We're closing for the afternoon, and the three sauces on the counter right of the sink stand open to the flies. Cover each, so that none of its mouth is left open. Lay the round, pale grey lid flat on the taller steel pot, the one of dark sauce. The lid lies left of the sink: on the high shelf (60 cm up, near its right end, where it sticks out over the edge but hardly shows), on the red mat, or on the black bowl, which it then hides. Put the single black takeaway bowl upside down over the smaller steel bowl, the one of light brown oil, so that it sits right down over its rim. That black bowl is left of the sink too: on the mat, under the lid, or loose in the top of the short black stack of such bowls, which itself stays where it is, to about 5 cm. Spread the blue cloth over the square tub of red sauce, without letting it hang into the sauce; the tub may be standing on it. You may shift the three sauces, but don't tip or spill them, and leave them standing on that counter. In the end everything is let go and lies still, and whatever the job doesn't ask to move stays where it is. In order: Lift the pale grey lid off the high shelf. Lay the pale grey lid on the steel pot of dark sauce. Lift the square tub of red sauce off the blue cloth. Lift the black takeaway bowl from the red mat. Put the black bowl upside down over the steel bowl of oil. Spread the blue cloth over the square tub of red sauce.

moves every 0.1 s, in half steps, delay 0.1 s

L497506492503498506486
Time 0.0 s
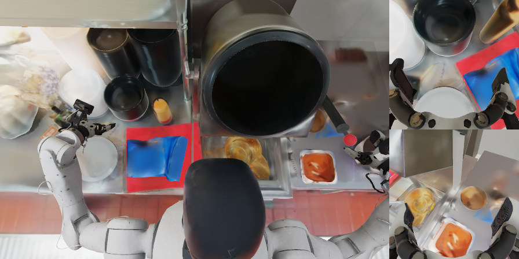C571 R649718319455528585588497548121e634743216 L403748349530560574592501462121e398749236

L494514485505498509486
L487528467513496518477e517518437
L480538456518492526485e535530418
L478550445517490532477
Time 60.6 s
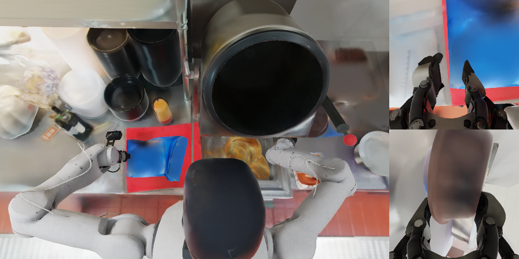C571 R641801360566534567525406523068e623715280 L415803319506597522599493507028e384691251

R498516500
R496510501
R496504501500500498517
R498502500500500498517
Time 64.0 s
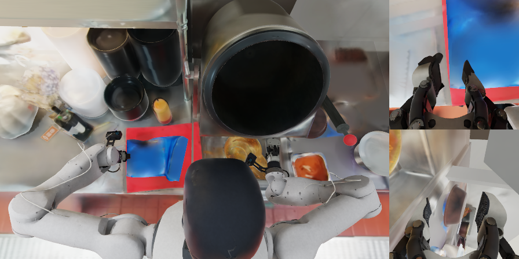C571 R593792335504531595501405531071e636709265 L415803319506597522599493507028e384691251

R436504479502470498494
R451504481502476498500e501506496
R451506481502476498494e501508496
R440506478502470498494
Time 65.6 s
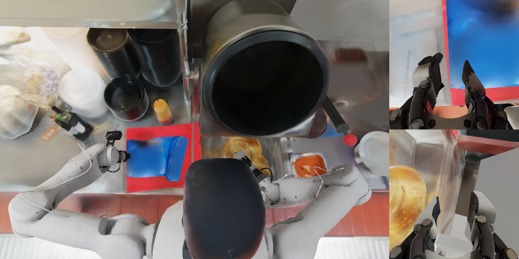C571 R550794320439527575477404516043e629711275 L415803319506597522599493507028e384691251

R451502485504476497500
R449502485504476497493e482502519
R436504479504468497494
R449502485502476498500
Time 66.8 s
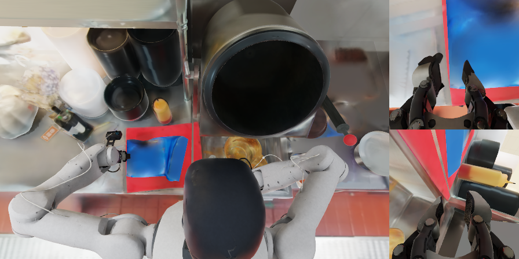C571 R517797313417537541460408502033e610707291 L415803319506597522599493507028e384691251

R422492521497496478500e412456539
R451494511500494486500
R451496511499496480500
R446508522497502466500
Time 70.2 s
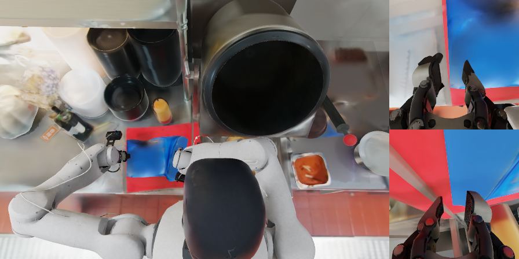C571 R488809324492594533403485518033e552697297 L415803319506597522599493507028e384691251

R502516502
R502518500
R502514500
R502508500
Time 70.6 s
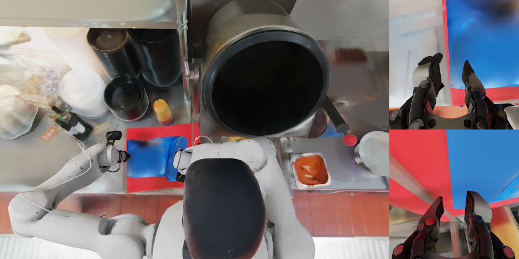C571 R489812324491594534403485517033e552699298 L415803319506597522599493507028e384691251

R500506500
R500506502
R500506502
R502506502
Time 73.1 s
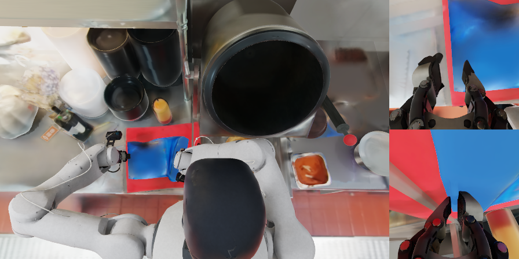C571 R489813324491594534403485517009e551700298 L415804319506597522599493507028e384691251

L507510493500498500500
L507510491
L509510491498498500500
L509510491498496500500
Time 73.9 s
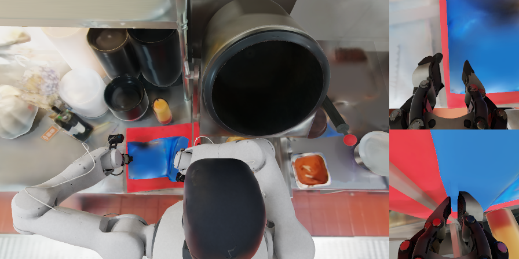C571 R489813324491594534403485517009e551700298 L417808316504598522599493511028e384692253

L504514497
L502514500498498500500
L500514500
L500512500
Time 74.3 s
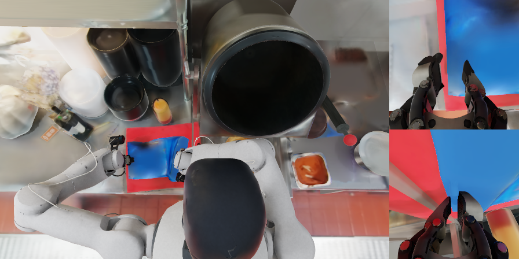C571 R489813324491594534403485517009e551700298 L418810315504598521599493512028e385692255

L500510498
L500506500
L500506500
L500506502
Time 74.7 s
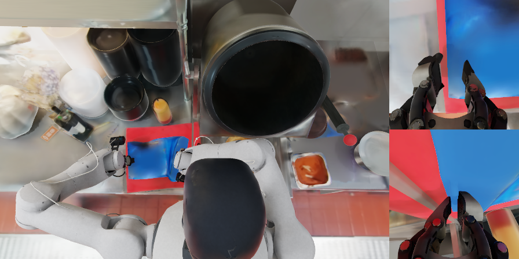C571 R489813324491594534403485517009e551700298 L418812315504598521599493512028e385693257

L500506502
L500504502
L500504500
L500504500
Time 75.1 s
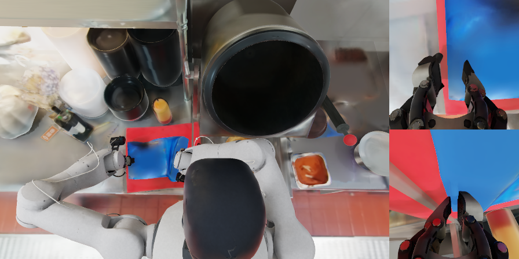C571 R489813324491594534403485517009e551700298 L418813315504598521599493512028e386693258

L500506502
L500506502
L500500500
L500500500
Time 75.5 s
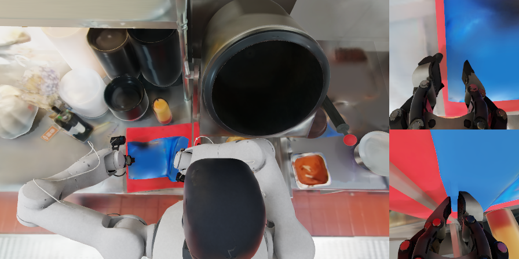C571 R489813324491594534403485517009e551700298 L418813316504598521599493512028e386693258

hold
hold
L500502500500500500472
L500502500500500500472
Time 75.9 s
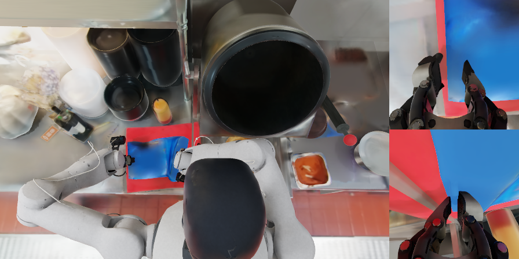C571 R489813324491594534403485517009e551700298 L418813316504598521599493512023e386693258

L498502498500500500484
L503502495500500500492
L503500495500500500492
L504500497500500498492
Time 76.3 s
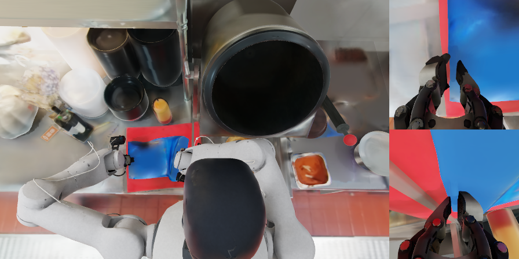C571 R489813325491594534403485517009e551700298 L418813316504598522599494513009e386693258

hold
hold
hold
hold
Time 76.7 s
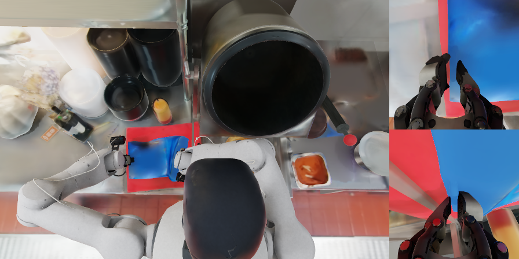C571 R489813325491594534403485517009e551700298 L418813316504598522599493513009e386693258

hold
hold
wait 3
R500490498501500508492 L502490498
R500482498502500516492 L504480497500500498492
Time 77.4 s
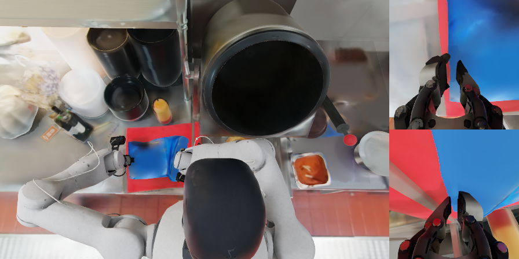C571 R488813324490593534403484517009e552699298 L418813315505598521599493513009e385693257

R504470499506500525492 L505464503501500496492
R508460503506502531492 L501454506503500495492
R512464502504502528492 L499458508503500495492
R513472504503502522492 L499466508
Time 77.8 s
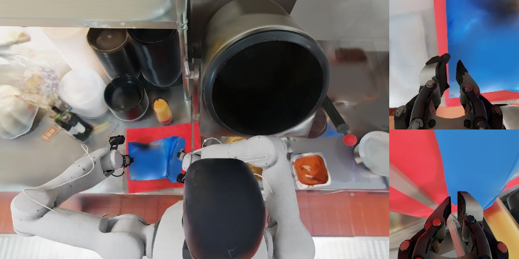C571 R487807323472589537408465515009e561696299 L420807314508598520599489512009e383693251

R511486507503502510492 L497482508
R511496507e502488498 L497494506
R507498505e495488497 L495498505
R506500503 L494498503
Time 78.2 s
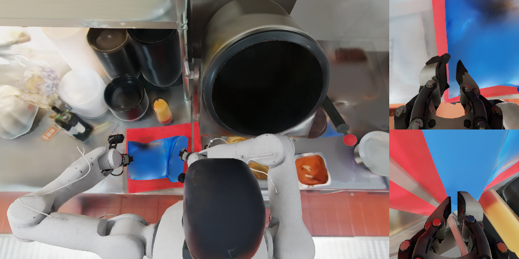C571 R488804323466586538411458515009e566695300 L420804315509597521599488512009e382694247

R505502503 L494500503
R505502503 L496500503
R505502503
hold
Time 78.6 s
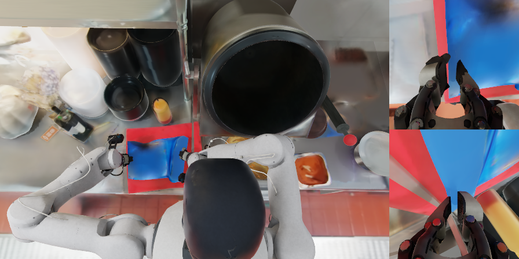C571 R488804323466586538410458515009e565694300 L420804315509597521599488512009e382694247

hold
hold
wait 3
R504496499501500506492 L504496499500500498492
R508492497501500510492 L508494499501500496492
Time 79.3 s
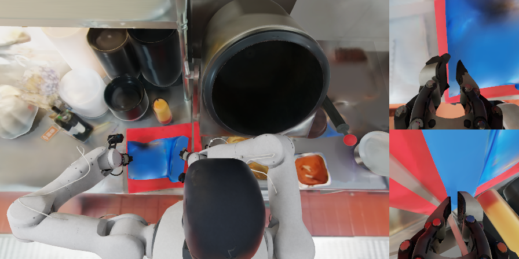C571 R488804324466586539411458515009e566694300 L419803315509597521599488512009e382694247

R522488495502500518492 L518488496501500494492
R525482494504500526492 L527484490501500492492
R540480494504502532492e564490497 L533476491503500490492
R544476494505502538492e568492495 L537474493502500488492
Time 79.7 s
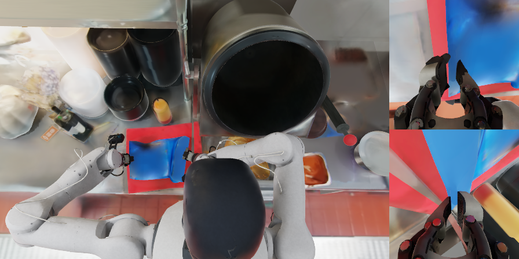C571 R491801323452578540419443513009e575694300 L423801314513597522598484512009e381697243

R557476490505502538492 L550472493502498484492
R563478489505502536492 L555472490501500482492
R573484488502502532492 L565476489503500479492
R579490489502502528492 L571478490503500479492
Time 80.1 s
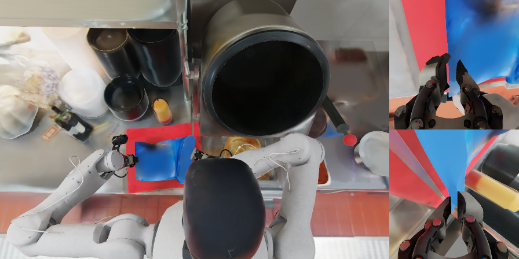C571 R500795321432559543437422509009e589694298 L432796312523595523596474513009e380704236

R569494490501502522492 L563484489502500484492
R567496489501502518492 L563488489502502484492
R571494488501502518492 L569490486501502482492
R579494487500502516492 L570490484502502484492
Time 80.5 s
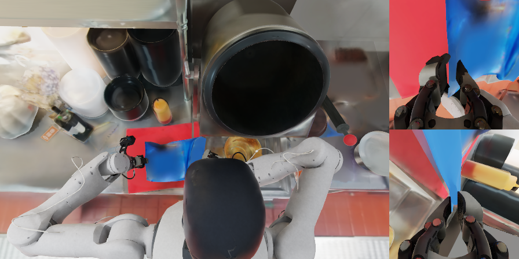C571 R513792319423546544451413507009e603696294 L445792311536590525591460513009e380703237

R553496493499502510492e537500479 L546496485501502490492
R554496494 L550498485499502490492
R562490493501500504492 L565494487500500488492
R576490493 L574494484500504488492
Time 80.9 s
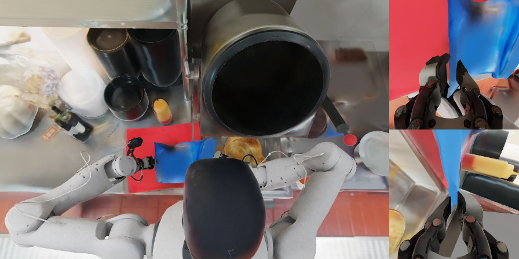C571 R525791317420541544457410507009e612695289 L457791309544586527587452513009e382695245

R554494494 L552498485499504490492
R554494496499500496492e548488457 L553498487499502492492
R562492493499500492492e553478446 L565494489501500490492
R576488497499504492492 L577492485500502488492
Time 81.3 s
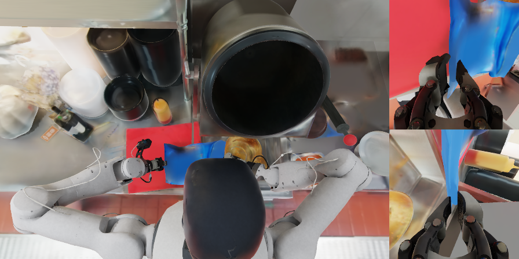C571 R538790315421543543455411507009e620692282 L468790308550583527583446512009e385691254

R550490497 L553496487499502492492
R552490499499500494492 L555496486499502494492
R564490493499500490492 L567494489501502490492
R574490496498502488492e527466448 L579492485500504488492
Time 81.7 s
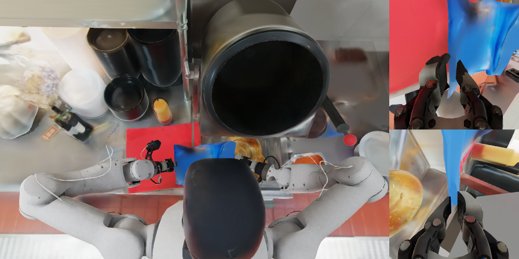C571 R550789314423548543451413508009e625686274 L481789306555579527580441511009e389690264

R548492497499500494492e524482458 L551498487499502492492
R551490501501500494492 L553496487499502492492
R564490497499500490492 L565494489501500490492
R576490495498500488492 L579492485501502490492
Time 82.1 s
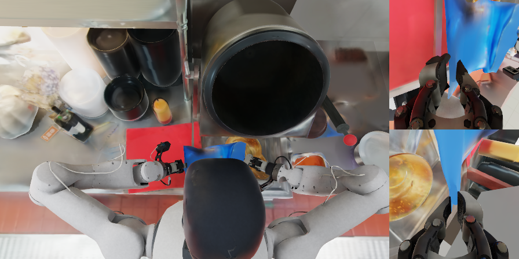C571 R562788312426553542445417509009e629681267 L492788305560575528576436511009e394691273

R552492499501500492492e510480468 L553496487499502492492
R552494499501500490492e510482468 L553496489499502492492
R562492497498500488492 L564496493501500492492
R575492500498500484492 L578494491501502492492e565502562
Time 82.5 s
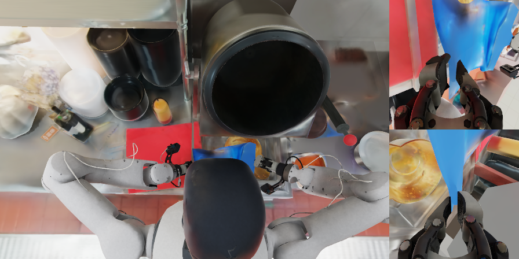C571 R574787311430559540439421510009e629675261 L505787303564572528572432510009e401694282

R551494501499500490492 L551496493e555490545
R553494501498500488492e501482478 L550498493501502496492
R564496497498500484492e500480474 L562498497
R575492502499502482492 L576496491499502494492e575502546
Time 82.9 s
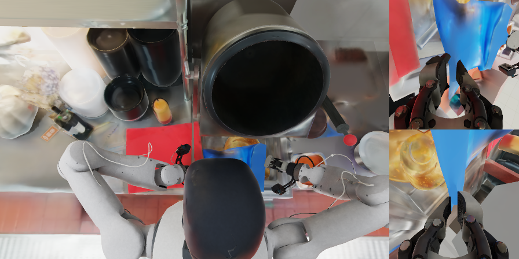C571 R586786310436566539432427511009e628670258 L517786302567569528570429510009e412694291

R550496499498500488492 L552496495501502494492e563488534
R553496501498500486492 L548498497
R564496499498500482492 L558502498500500498492
R577494499497500480492e492480487 L578494493499502492492
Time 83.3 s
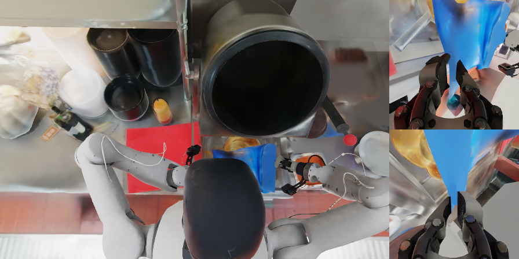C571 R598786310443573538425435513009e627667256 L529786302569567528568427509009e425694298

R553496501498500486492e500490486 L552498495e566488521
R553494503498500486492 L552498497501500496492e575478518
R563496499496500484492 L559500500504500499492
R577496499497500480492 L574496494501500496492
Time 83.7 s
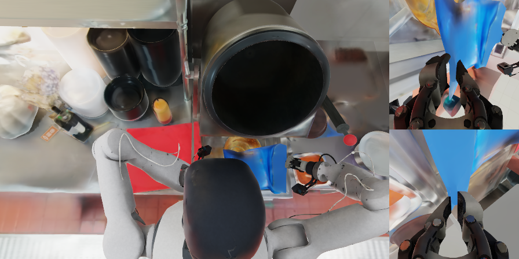C571 R610785309451580536419444514009e625664255 L541785301571564528565424509009e437694302

R552496499498500486492 L552496495
R552496499498500486492 L552498495499502496492e565486503
R564496499498498482492 L562500497499500496492e579482501
R578496497495500480492 L572498498503502495492
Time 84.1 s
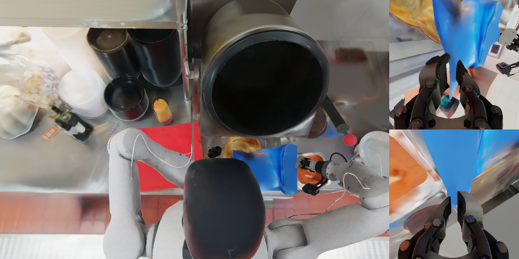C571 R622785309460585534413453515009e624662255 L553784300573562528562422510009e449695303

R552498499496500486492 L550498499
R552500499498500488492 L552498497499500496492e556494494
R564500497498500486492 L562500497499500494492e569492490
R576500497496500484492 L572498498503502494492
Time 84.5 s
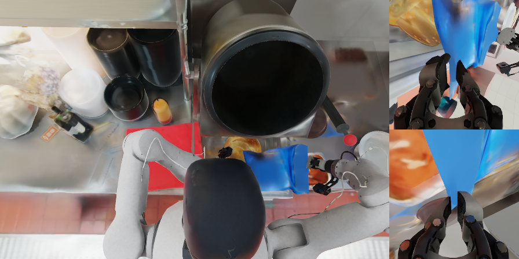C571 R634784308469589532408463515009e623662256 L566784300575560528560420510009e461695303

R550502497497500490492 L546502500
R550504499499500490492 L552502497
R562504497498500488492 L564504499499500496492e553510487
R574504498498500486492e518518496 L576500495499500492492e560514481
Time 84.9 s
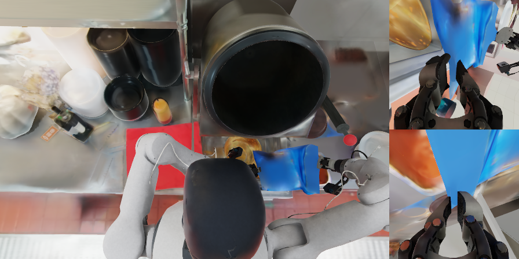C571 R647784308477592531405471516009e624663257 L577784300577558528558419508009e471697301

R550504497497500492492e515514494 L548502497
R548508499499502494492 L548508499501500496492
R555512500499500492492 L557512500
R556516498499500490492 L556514496499502496492
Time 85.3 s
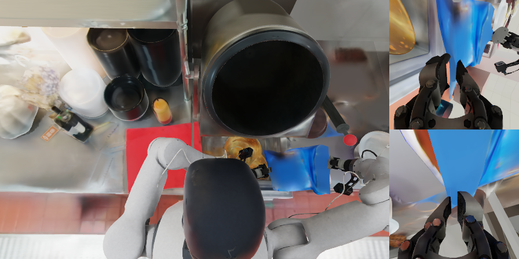C571 R659785308484594529404478516009e626666257 L589785300579555529555417508009e480700298

R536512499499500494492 L538508499
R528512500499500496492 L528510500
R524514501497500496492 L526514498500500498492
R522516499497500496492 L524516497
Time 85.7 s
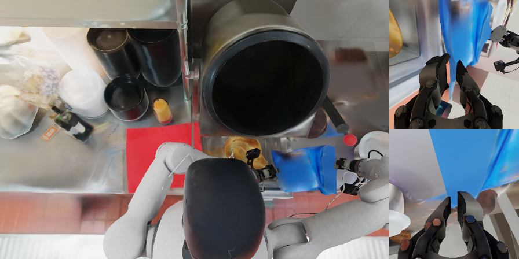C571 R667787308488595529403483516009e628670257 L597787299580553528553416508009e486705295

R518514498 L518514498e522506487
R514512498500500498492 L514510500e517506490
R510508501 L510508501
R508508501500500498492 L508508501502500498492
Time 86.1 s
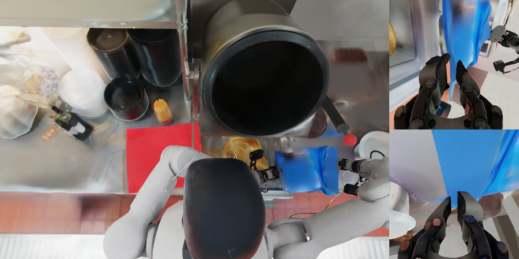C571 R671789308490596528403485517009e630673258 L601789299580553528553416508009e489707293

R508510499 L510508499
R508512499 L510510499
R506510499500500498492 L506506499
R502506500 L504502497
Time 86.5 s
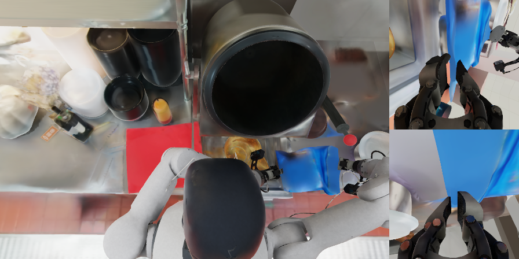C571 R673790308492596528402486517009e630674258 L603791299581552529552415507009e489711293

R498504500
hold
hold
hold
hold
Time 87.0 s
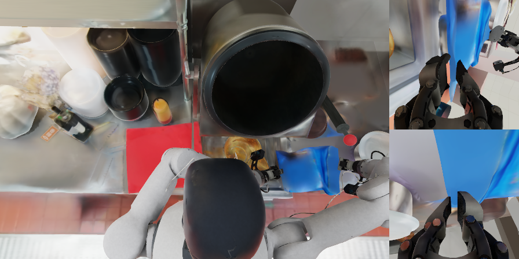C571 R673791308492596528402487517009e631675259 L603791299581552528552415507009e489711293

hold
hold
hold
hold
